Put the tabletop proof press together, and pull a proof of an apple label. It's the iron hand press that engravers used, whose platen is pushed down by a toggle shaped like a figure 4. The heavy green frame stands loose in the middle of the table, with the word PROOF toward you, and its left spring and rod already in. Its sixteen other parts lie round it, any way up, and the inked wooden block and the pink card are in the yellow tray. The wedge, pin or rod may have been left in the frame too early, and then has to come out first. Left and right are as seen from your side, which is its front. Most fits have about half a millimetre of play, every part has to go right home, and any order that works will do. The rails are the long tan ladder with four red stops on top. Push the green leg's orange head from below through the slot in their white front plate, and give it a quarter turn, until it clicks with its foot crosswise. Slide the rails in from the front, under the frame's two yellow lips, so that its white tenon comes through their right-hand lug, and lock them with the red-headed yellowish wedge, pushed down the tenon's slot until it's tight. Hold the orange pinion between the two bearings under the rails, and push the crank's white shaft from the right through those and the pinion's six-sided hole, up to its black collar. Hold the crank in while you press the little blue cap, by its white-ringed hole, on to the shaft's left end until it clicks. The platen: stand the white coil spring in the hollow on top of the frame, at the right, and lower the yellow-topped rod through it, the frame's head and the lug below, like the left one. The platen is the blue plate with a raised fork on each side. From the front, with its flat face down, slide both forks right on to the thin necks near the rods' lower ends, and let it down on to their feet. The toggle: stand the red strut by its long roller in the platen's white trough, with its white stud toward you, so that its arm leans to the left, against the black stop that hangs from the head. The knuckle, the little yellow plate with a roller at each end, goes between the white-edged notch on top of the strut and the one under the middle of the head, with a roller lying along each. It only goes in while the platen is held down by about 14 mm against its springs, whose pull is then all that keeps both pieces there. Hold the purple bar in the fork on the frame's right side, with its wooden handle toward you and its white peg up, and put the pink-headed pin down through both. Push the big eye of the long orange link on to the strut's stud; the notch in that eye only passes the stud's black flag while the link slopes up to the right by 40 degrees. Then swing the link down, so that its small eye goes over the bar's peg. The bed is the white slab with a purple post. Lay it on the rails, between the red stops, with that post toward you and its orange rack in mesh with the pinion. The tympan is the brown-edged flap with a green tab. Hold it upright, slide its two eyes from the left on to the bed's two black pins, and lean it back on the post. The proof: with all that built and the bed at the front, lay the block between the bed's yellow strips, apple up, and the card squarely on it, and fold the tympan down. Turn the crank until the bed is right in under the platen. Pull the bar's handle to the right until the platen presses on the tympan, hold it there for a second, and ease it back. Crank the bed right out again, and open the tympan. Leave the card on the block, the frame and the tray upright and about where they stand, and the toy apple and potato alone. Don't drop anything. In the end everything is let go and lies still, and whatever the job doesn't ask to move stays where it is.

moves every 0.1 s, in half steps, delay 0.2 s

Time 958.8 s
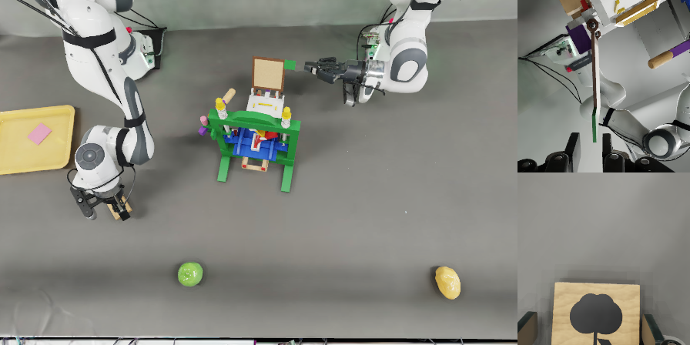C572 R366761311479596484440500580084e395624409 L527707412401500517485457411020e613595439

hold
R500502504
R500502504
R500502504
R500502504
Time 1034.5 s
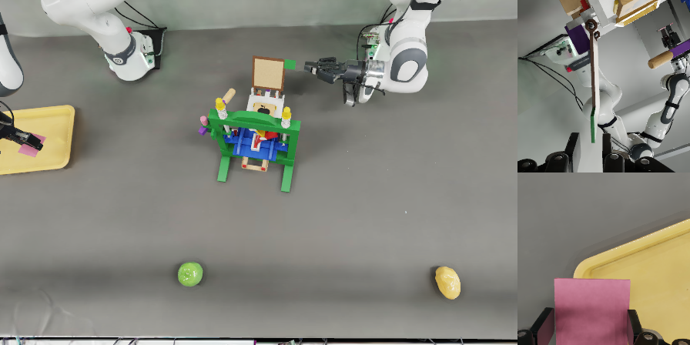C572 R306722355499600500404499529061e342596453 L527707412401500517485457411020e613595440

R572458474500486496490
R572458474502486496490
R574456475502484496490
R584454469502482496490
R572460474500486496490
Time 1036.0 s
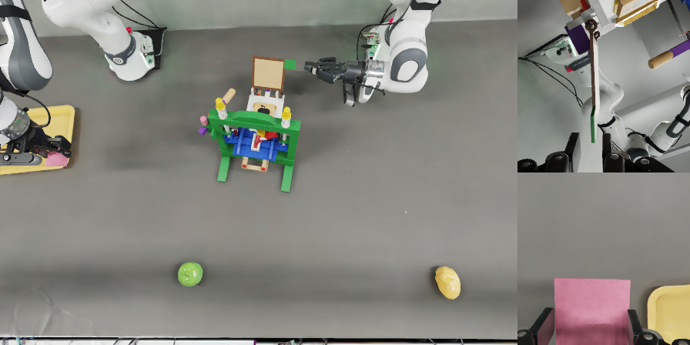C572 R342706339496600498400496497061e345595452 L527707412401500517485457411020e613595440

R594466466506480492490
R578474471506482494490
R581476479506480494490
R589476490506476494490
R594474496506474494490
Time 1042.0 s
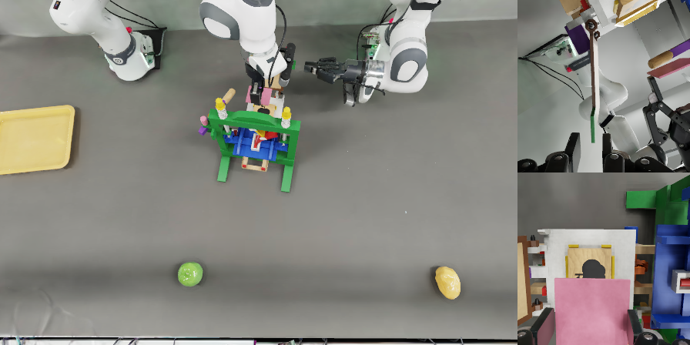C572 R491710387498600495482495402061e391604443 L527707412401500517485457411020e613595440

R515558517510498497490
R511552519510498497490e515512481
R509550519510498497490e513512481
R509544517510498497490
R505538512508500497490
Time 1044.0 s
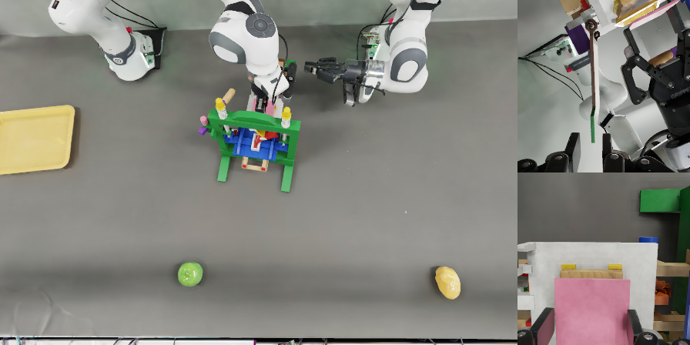C572 R493729388499600498482498402061e399609438 L527707412401500517485457411020e613595440

hold
hold
hold
hold
hold
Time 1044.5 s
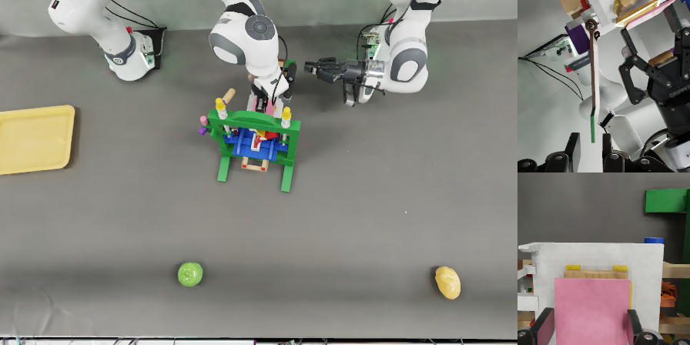C572 R494730389499600500482500402061e399609437 L527707412401500517485457411020e613595440

R500500500
R500502500
R500508498
R500514498500498498490
R500520498
R498526498
R498522498
R498518500
R498514500
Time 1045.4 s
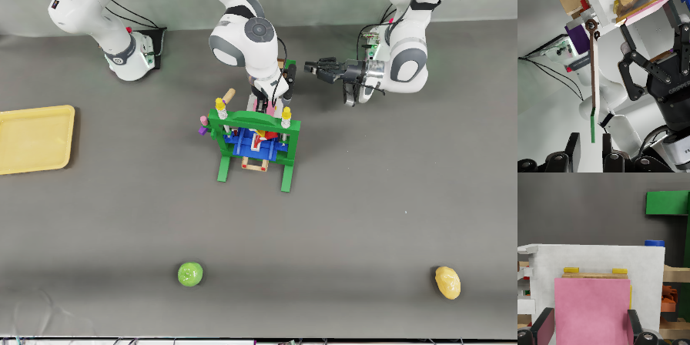C572 R494731388500600500483500401061e399609437 L527707412401500517485457411020e613595440

R498510500
R498510500
R498508500
R498506502
R498506502
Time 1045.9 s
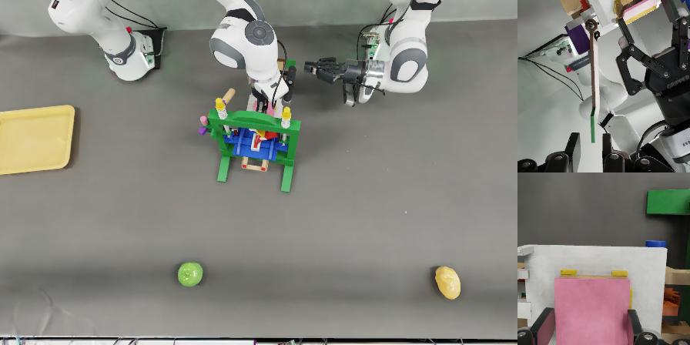C572 R494733388500600500483500401061e400610436 L527707412401500517485457411020e613595440

R498506502
R498504502
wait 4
R500500498
hold
R500502498
hold
R502504498
R502504498
R502504498
hold
hold
hold
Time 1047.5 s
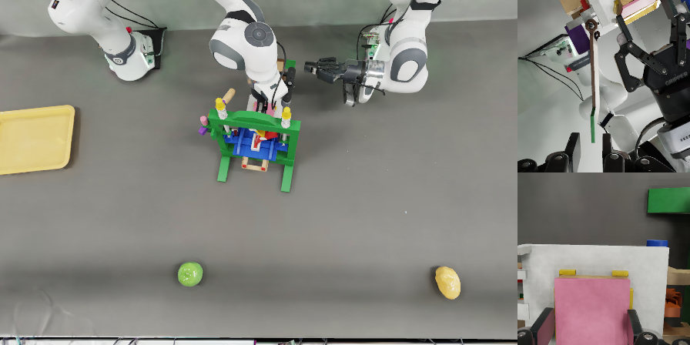C572 R494734388500600500483500401061e400610436 L527707412401500517485457411020e613595440

hold
hold
R502502498500500500514
R502502498500500500510
R502502498500500500510
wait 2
R502496500
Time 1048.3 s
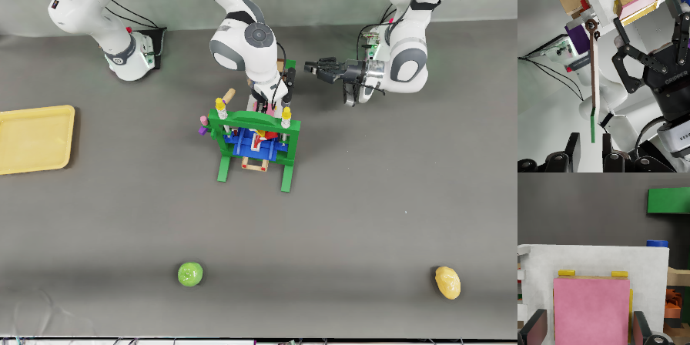C572 R494735388500600500483500401071e400611436 L527707412401500517485457411020e613595440

R502494500
R502496500
R502496500
hold
hold
hold
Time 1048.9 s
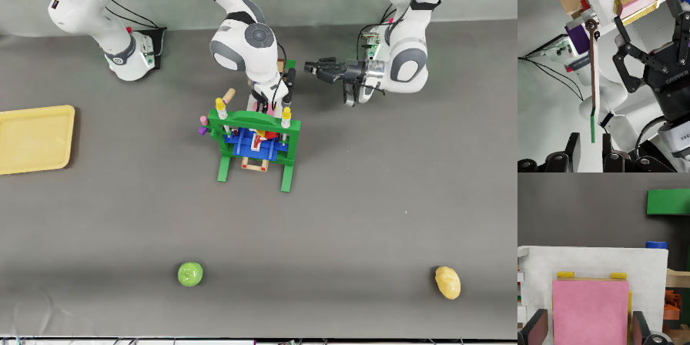C572 R494735388501600500483500401070e401611436 L527707412401500517485457411020e613595440

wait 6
R498492502
R500484502
R500464500
R500444500
R498414502
R496388504
R494366508
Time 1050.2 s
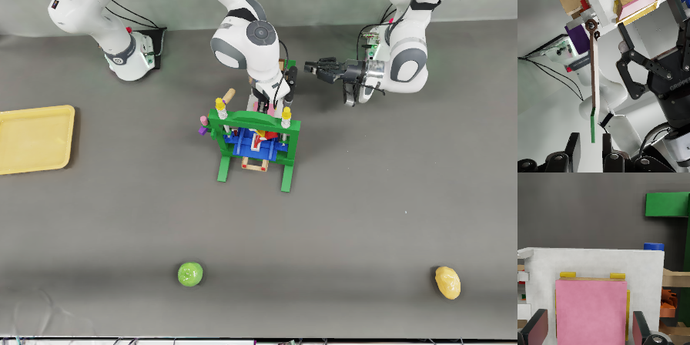C572 R495731387500600500483500401070e400610437 L527707412401500517485457411020e613595440

R493352510
R485352519500500494500
R480356529501500492500
R463370546501502486500
R448382561503504482500
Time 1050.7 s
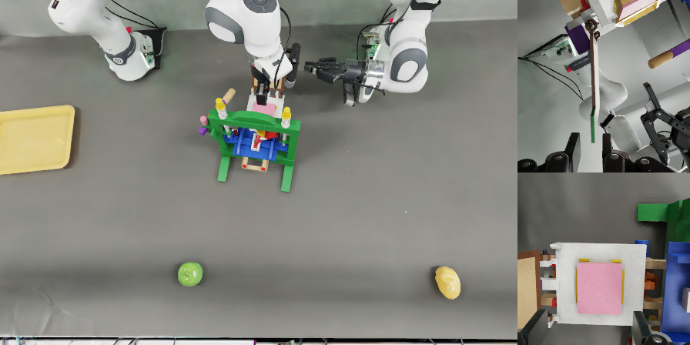C572 R495707389501600501483501401070e391604441 L527707412401500517485457411020e613595440

R427398578506504474473
R404412588506506470473
R393436583504506466475
R387456573502508464491
R398476556502508468500
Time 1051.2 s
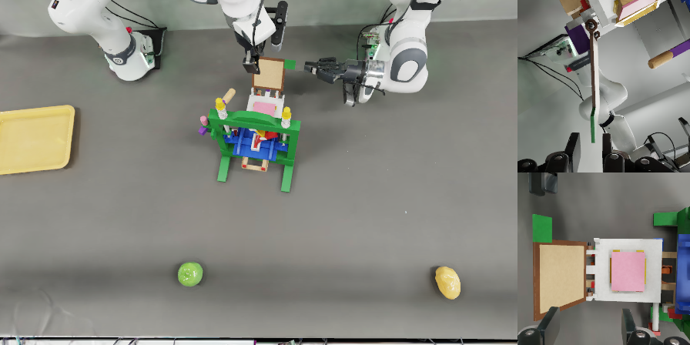C572 R489684400514599505482508402048e375597451 L527707412401500517485457411020e613595440

R396506535502508466500
R396528522504510462500
R413534509504508470500
R418552499502508472500e409516542
R426560493502508472500e426516529
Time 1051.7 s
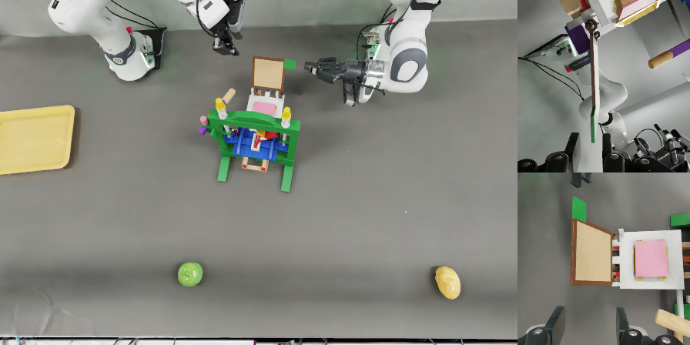C572 R474680409534593509481516403043e351595463 L527707412401500517485457411020e613595440

R435566488502508474500
R433576476501508478500
R438578472501506478500
R444580470501506478500
R459558483501504484500
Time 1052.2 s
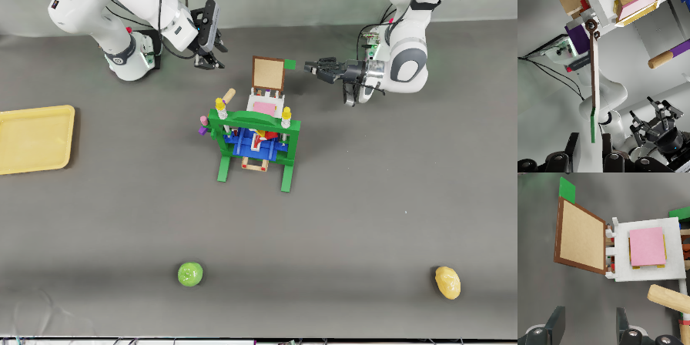C572 R464692406548587510481522404043e341596466 L527707412401500517485457411020e613595440

R465560484501504486500
R471564482501504486500
R470578474501504486500
R473568478501504492500
R474576472500504494500
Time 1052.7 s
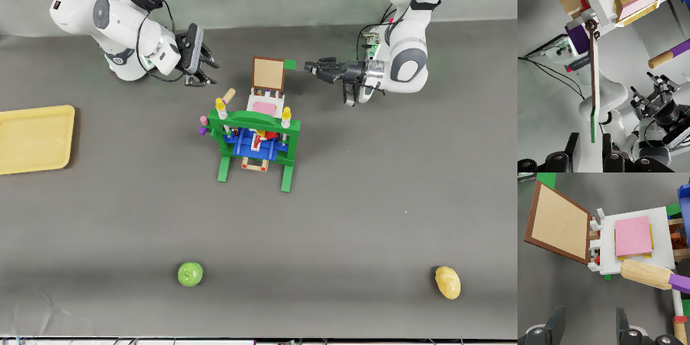C572 R457703401558581511482527405043e339596462 L527707412401500517485457411020e613595440

R476580468498504494500
R472590464499504492500
R474576470
R472580466498504498500
R476580462500504498500
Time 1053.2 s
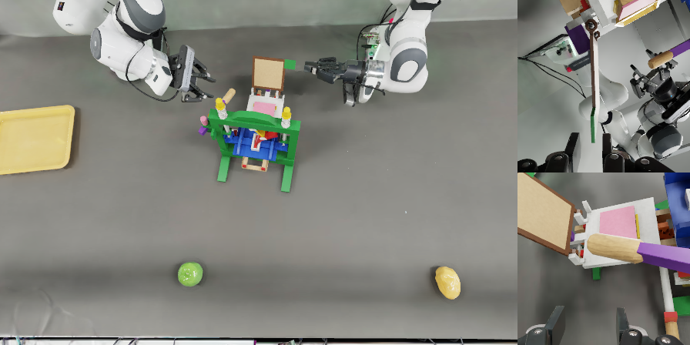C572 R452714396565575512483530406043e344596454 L527707412401500517485457411020e613595440

R477588456500504494500e605498463
R480572465
R479580459500502500500
R477586456500502500500
R473588454500502498500
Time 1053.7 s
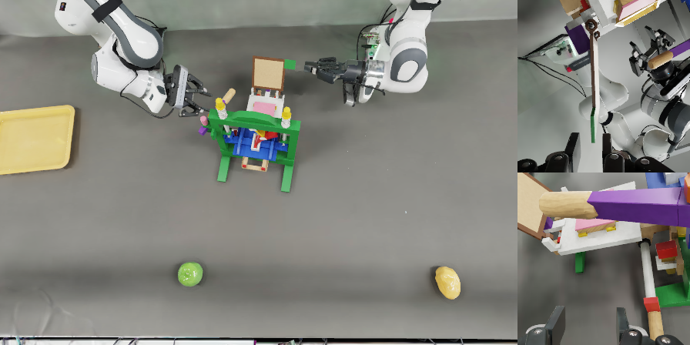C572 R449726391570571511483532407043e355595447 L527707412401500517485457411020e613595440

R469578458
R468574460502502502500
R474564466502502500500
R478556473
R475550476
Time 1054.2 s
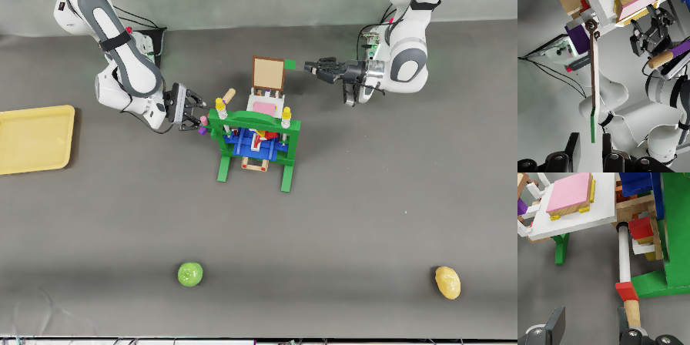C572 R446738385573568512484533407043e372598442 L527707412401500517485457411020e613595440

R475544480500502502500
R477536485
R479532487502504500500
R479530487
R477530487
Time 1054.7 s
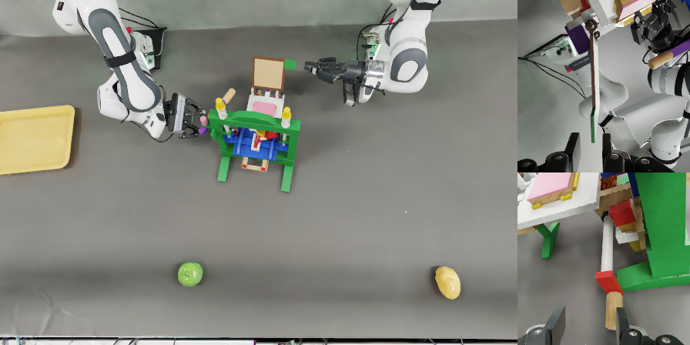C572 R445744381574566512485533407043e381601438 L527707412401500517485457411020e613595440

R477532489
R479526491
R480522495
R482518497
R484514499
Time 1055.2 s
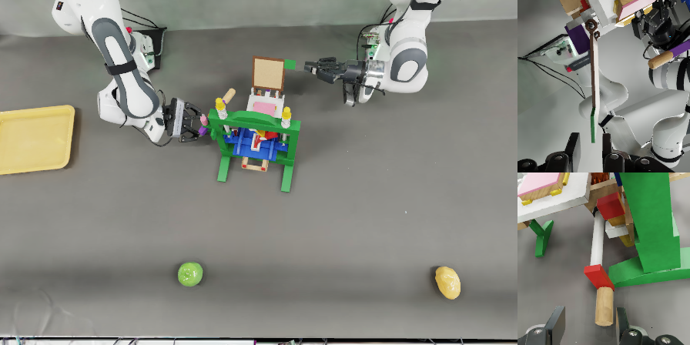C572 R444747379575565512485534407043e385603436 L527707412401500517485457411020e613595440

R484512501
R484512501
R484512501
R486510501
R490506503
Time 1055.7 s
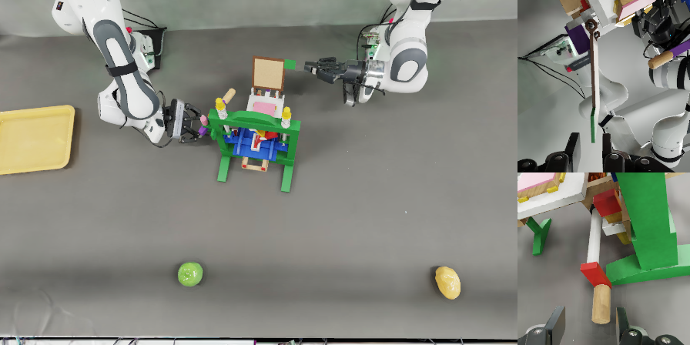C572 R443748379574566512484534407043e386603435 L527707412401500517485457411020e613595440

R494502504
R498498506
R500498506
R500496504
R500496504
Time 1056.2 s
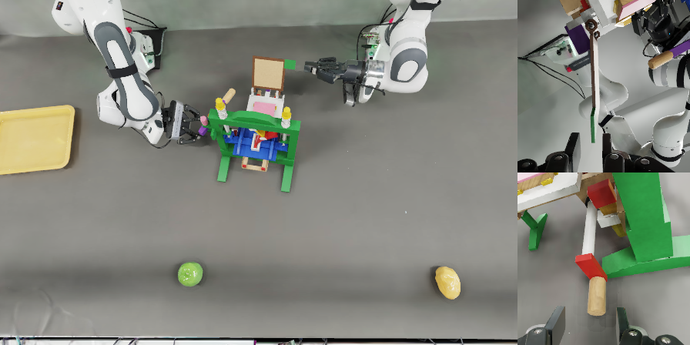C572 R442749379574567511483534407043e387604435 L527707412401500517485457411020e613595440

R502496502
R502496502
R502494502
R502494502
R502494502
R502494502
R502494502
R502496502
R500496502
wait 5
